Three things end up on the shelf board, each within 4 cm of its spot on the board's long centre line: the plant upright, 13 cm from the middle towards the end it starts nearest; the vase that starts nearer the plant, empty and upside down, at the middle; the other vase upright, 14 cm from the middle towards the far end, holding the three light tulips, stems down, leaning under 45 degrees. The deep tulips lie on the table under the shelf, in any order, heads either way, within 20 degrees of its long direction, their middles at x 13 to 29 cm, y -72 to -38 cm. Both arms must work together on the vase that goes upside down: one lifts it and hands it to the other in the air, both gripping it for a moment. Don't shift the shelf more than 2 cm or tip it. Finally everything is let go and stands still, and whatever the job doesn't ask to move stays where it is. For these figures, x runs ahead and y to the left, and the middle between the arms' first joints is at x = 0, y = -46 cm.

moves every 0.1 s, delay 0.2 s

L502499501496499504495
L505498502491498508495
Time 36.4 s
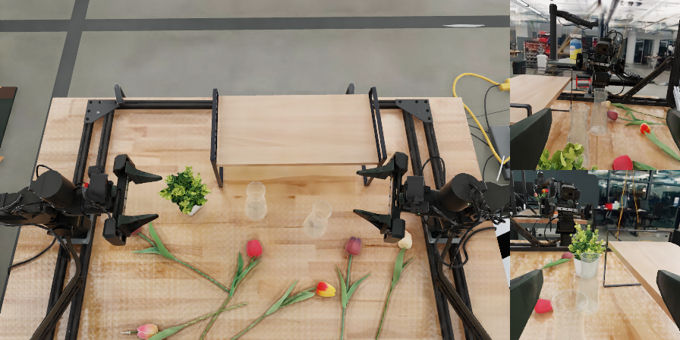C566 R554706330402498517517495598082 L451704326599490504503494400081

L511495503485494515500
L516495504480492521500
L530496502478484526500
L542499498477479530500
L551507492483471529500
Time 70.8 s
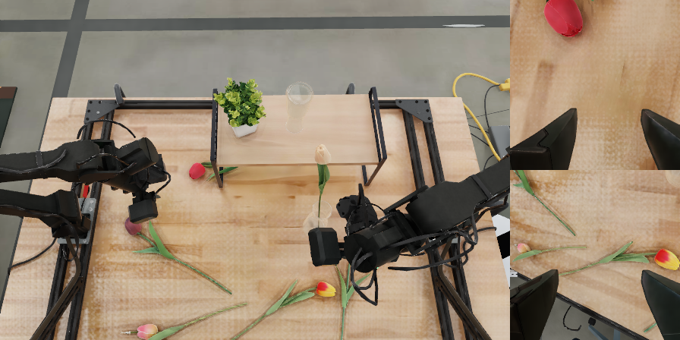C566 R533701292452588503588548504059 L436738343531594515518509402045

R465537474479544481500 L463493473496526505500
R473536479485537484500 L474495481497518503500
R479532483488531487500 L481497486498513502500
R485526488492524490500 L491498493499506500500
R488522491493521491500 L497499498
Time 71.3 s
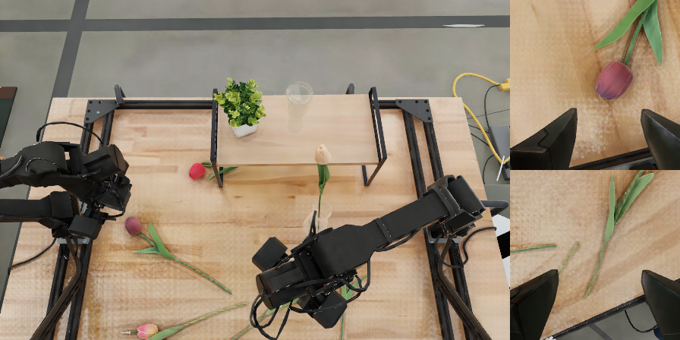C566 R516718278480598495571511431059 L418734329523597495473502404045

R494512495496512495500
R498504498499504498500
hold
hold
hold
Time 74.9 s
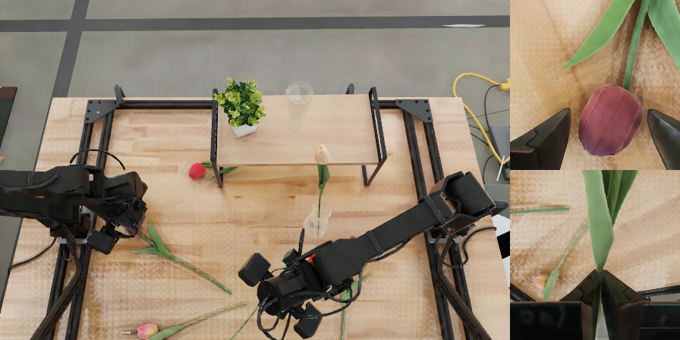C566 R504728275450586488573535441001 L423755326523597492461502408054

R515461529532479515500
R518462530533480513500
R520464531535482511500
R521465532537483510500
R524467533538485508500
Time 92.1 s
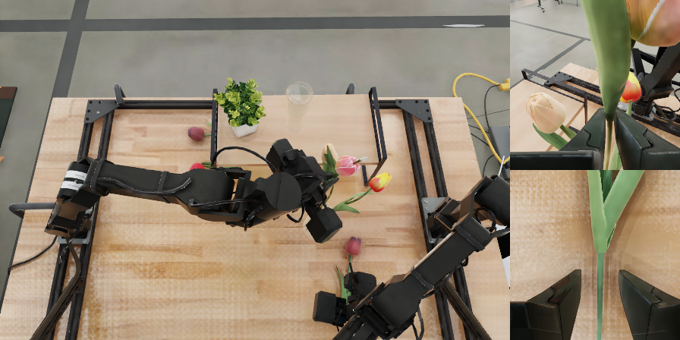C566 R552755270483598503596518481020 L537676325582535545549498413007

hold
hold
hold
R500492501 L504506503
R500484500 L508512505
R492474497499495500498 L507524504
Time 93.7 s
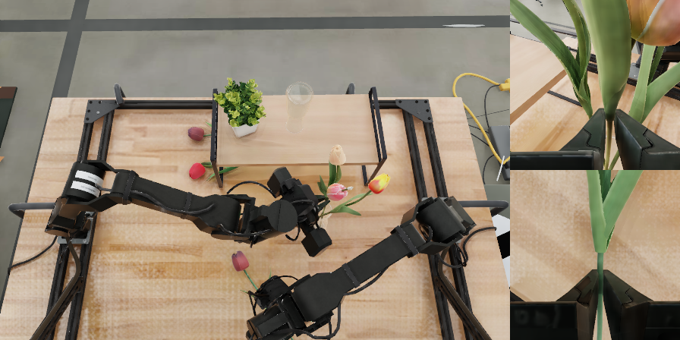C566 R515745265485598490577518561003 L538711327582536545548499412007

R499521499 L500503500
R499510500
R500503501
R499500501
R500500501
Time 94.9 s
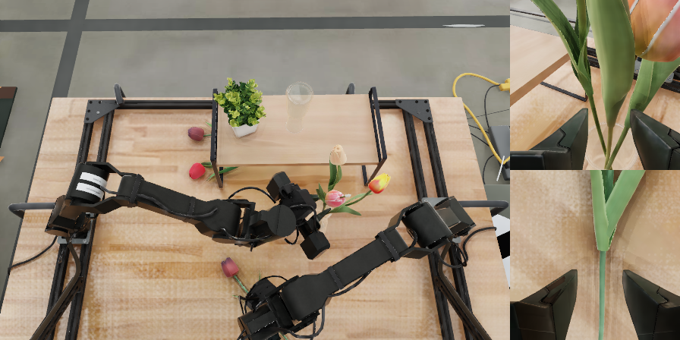C566 R513753265485598489574518564039 L538715327582536545549499413031

R500500500500500500505 L468502483505510511500
L463518481509524522500
L462531482513534530500
R500492500 L455539481511542531500
R500484500 L449538479508545530500
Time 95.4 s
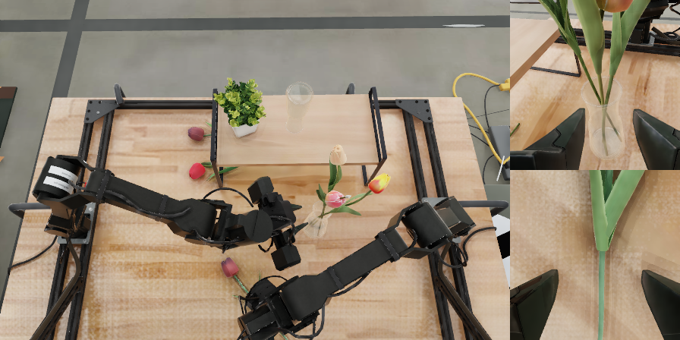C566 R513754265486598489574518564060 L524717319581550530527514405034

R511480510508501503500 L443531477503546525500
R522482521516503505500 L440524476499545521500
R534490537525504509500 L446515478495537515500
R542495547530505512500 L452508480492530511500
R544495554532504516500 L465503486493521506500
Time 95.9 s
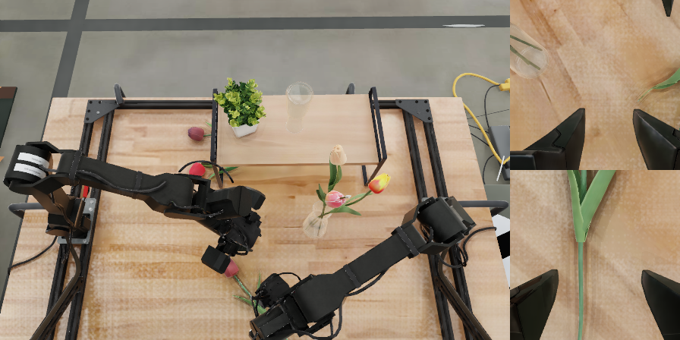C566 R517747269482598499574514565060 L501731310558580484453517413034

R543492555532502518500 L475500489494515503500
R541488554530500519500 L488500495497507501500
R539485553528499521500 L496499498
R533484546524498520500
R528485539520497518500
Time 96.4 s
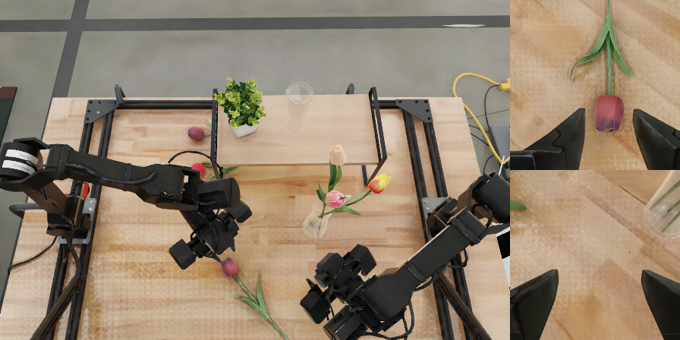C566 R539741297454573551575500567060 L485733302539582458425501434034

R520488527514497514500
R515491520510498510500
R507495509504499505500
R502499503
hold
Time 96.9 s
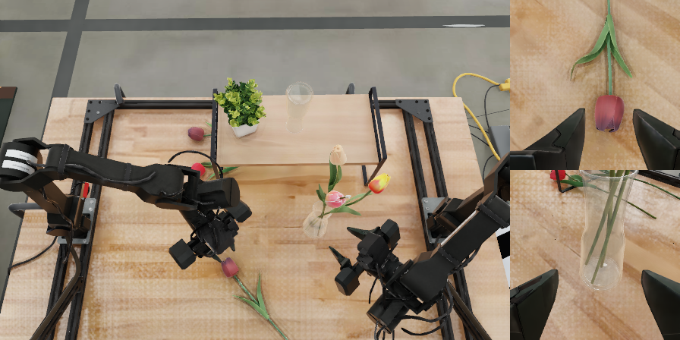C566 R550735313437543564571500570060 L485732302539582458425501434034

hold
hold
R496505503500500500521 L500508499501500501515
R492510507500500499521 L500515499501499502515
R484516513499500499513 L498529498502499503509
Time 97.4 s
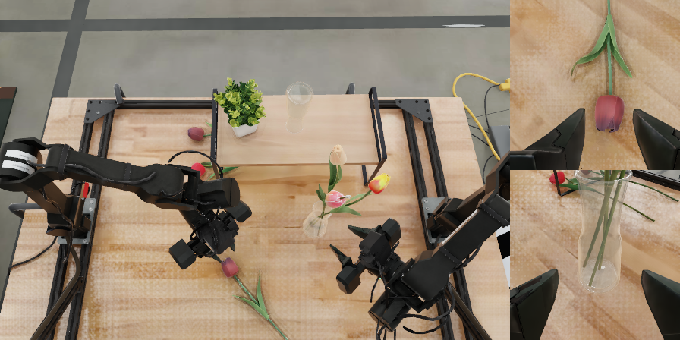C566 R550735313436542564571501570064 L485733302539582458425502434036

R480519518 L497537497503499503500
R478517523 L499539495503499502500
R479512525501500501500 L503536494
R484506521 L505528494
R490503516502499501500 L504521495
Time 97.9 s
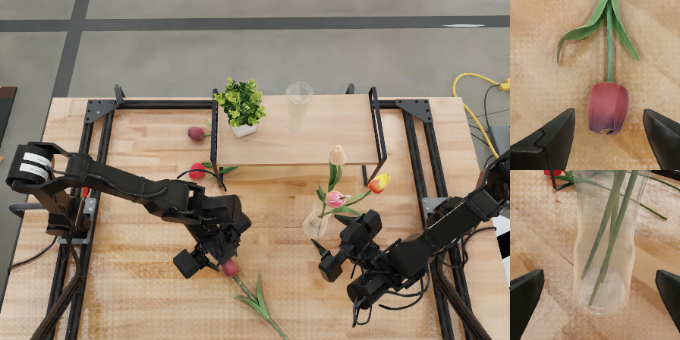C566 R543742320437543564571501570080 L484746301536585461426501433048

R495501508 L502510497
R499501503 L500504499
hold
hold
hold
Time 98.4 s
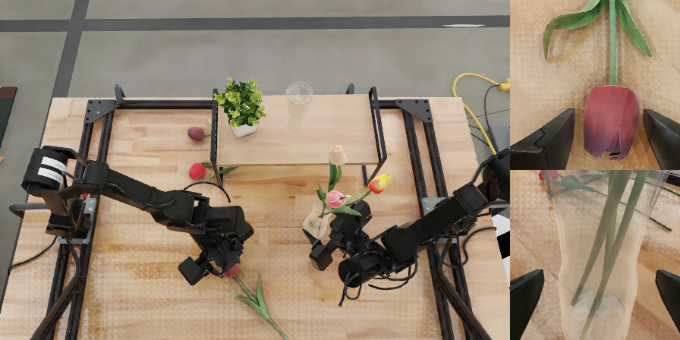C566 R538744327436541564571500571080 L486755299536585462426501433048

R500500500500500500460 L499501500500500501470
R500500500500500500460 L500500500500500501470
R500500500500500500460 L500500500500500500481
R500500500500500500460 L500500500500500500493
R500500500500500500460 L500500500500500500493
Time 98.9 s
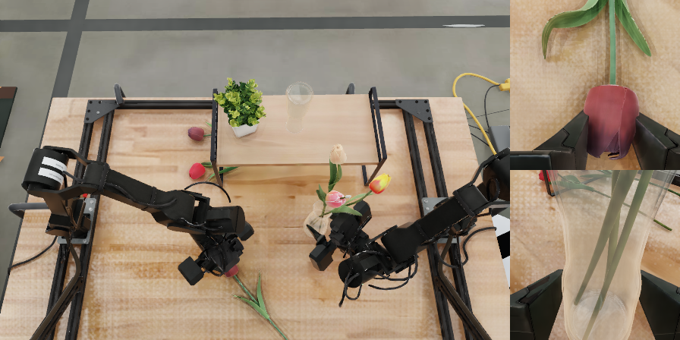C566 R538744327436541564571500571050 L486755299536585462426501433026

R500500500500500500460 L500500500500500500493
R500492500 L500491500
R500484500 L500483500
R499470499 L493475508
R499459499 L485471516
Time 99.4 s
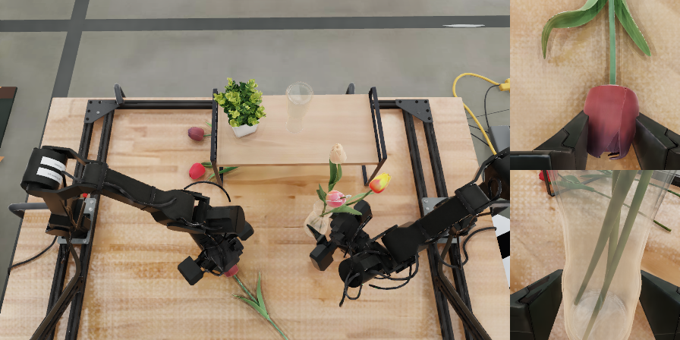C566 R538742327436542564571500571050 L486753299536585462426501433026

R500447500 L470478532
R501439501 L459488543501500500490
R503435507 L453496550
R506436513 L452498550501500501504
R512445529 L453499550
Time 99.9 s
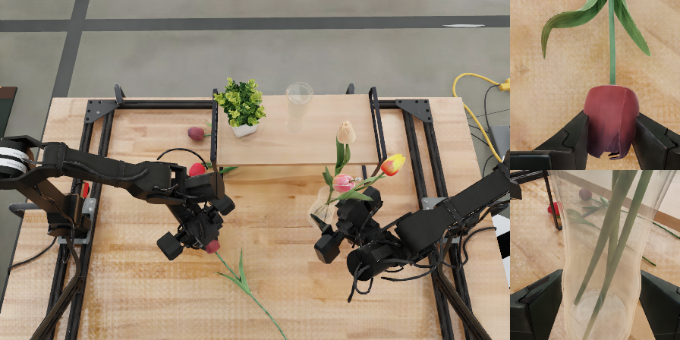C566 R538722327436542564571500571051 L475743310536585462427501432026

R518453542 L453500551501500501490
R522470553 L454500552
R524481557 L455499553500500500504
R524493558501499501490 L458498555500499500500
R524497557 L461497558501498500490
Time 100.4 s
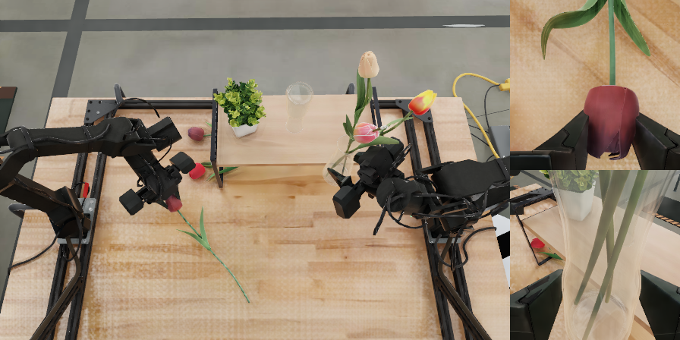C566 R545697346436542564571500570051 L449742338535586463427500432026

R522501554 L458498556501495500490
R521501550501500500490 L455499553500492500490
R517508541 L453499551500491500504
R514513533 L453499551500490500500
R506518518 L453499551500488500490
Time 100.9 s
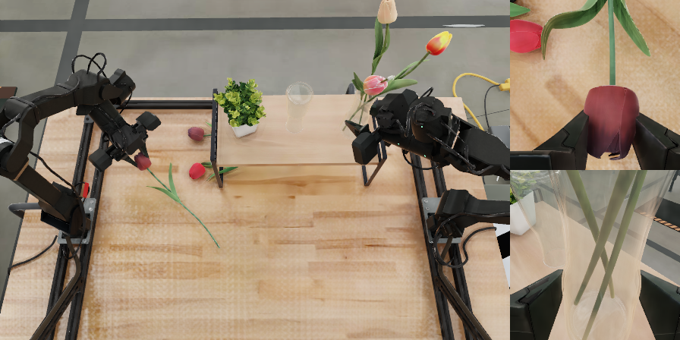C566 R557697373436542564571501570051 L427741365539586466433501426026

R501517506 L454499551500486500490
R499510500 L467499548500477500490
R500502500 L479499545501469500504
R500498500 L517499518500467500500
R500498500 L548499494500469499490
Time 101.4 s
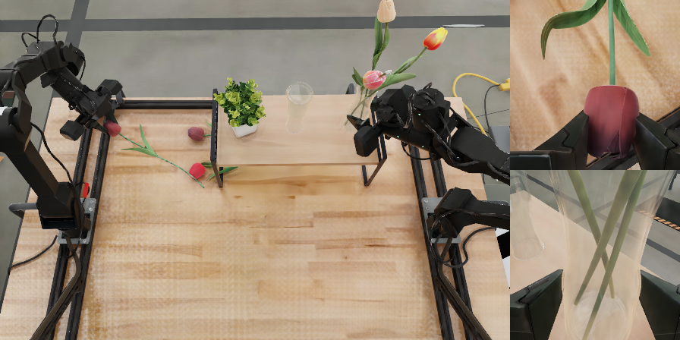C566 R559705379436542564571501571051 L406741389547586478457501410026

R500498501 L565499477499477498490
L563499474499482498504
R500498500 L561501475500488499500
R500498500 L560502476500489499490
L558504482500491499490
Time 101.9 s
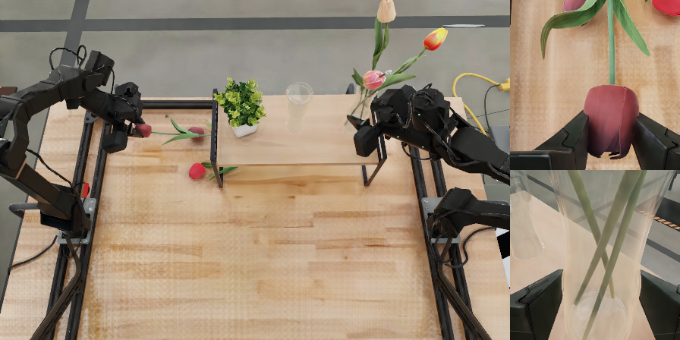C566 R559705379436542564571501571051 L426741386552585498496500400026

L555506485500492499490
L549510489500495499504
L543513492500496500500
L530517497500497500490
L520521499
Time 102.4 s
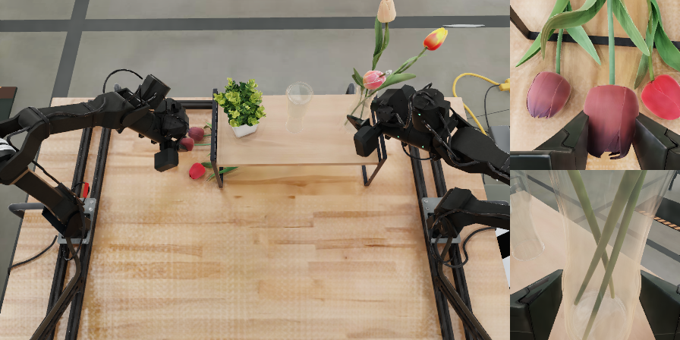C566 R559705379436542564571501571051 L455744378552585507512501401026

L510521500500499500504
L506519500
L502510500500500500490
L501504500
L500501500500500500504
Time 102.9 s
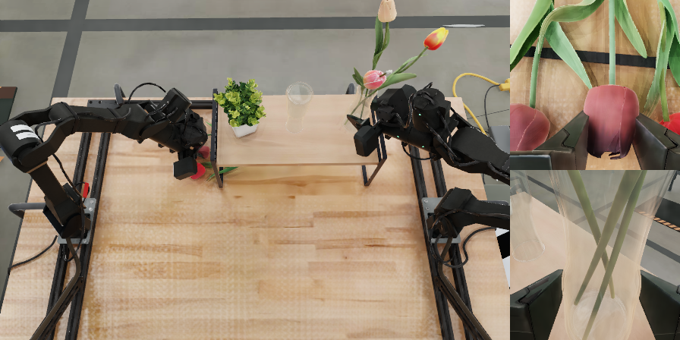C566 R559704379436542564571501571051 L464754377552585508514501401026

hold
L499501499499500500490
hold
L499501499500500500504
hold
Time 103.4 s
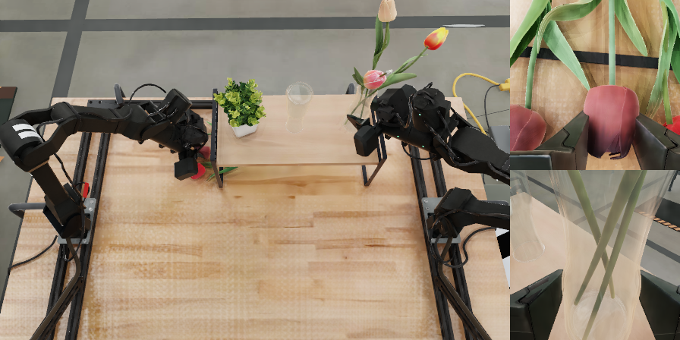C566 R559704379435542564571501571051 L464754377552585508514501401026

L499501500500500500490
hold
R501503500 L499500500500500501504
R500503500
R500506500 L500500500500500500490
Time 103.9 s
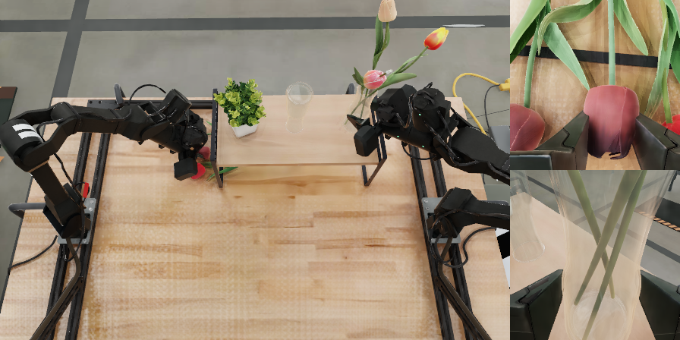C566 R559704379435542564571501571051 L464754377552585508514501401026

R500506500
R500504500 L500500500500500500504
R500503500
R500505500 L500500500500500500490
R500505500
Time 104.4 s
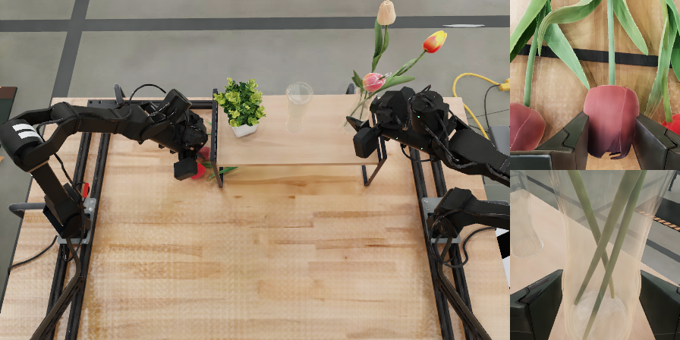C566 R559706379435542564571501571051 L464754377552585508514501401026

R500505500 L500500500500500500504
R500504500
R500504500 L500500500500500500490
R501506500
R501507500 L500500500500500500504
